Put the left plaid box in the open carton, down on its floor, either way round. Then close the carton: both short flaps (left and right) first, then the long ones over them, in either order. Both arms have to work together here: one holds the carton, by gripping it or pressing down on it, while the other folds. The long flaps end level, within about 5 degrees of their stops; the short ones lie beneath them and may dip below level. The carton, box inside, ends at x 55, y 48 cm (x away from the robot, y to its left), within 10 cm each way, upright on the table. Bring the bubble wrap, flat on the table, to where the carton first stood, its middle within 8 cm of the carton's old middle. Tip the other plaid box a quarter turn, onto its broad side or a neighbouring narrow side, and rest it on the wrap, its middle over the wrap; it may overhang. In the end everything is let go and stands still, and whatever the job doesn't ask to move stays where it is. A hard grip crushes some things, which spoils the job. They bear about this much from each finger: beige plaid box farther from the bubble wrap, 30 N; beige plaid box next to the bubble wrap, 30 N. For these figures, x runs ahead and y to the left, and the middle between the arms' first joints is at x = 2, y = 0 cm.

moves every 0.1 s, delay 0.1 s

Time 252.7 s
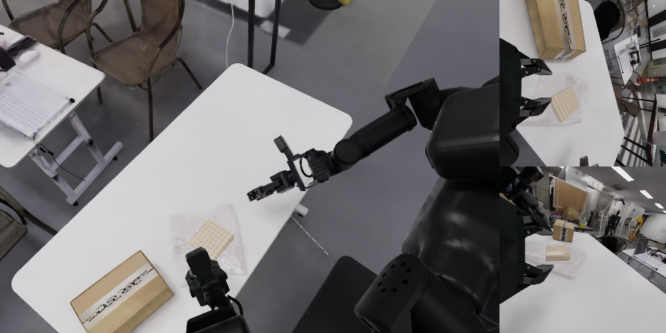C558 R501741372415545474531584545064e623683412 L466744320465571562587500549051e509653223

hold
hold
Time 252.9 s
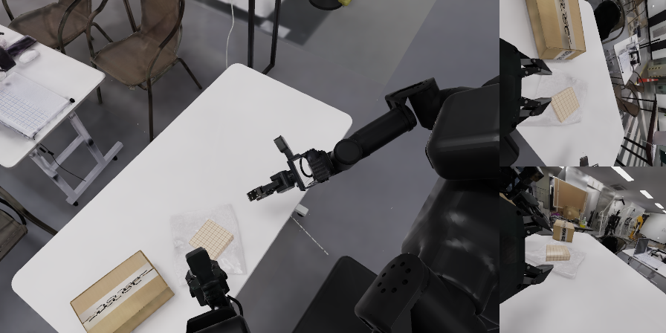C558 R501741372415545474531584545064e623683412 L466744320465571562587500549051e509653223

done
